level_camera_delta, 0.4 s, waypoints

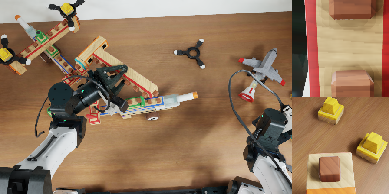R 444 783 221, 70 49 51, 59 1 -81, 57. L -67 620 318, 82 -6 57, 12 99 -7, 32. Camera 893, -1 93 36, 100 1 0

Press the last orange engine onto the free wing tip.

R506550509491493504501 L500500500500500500468
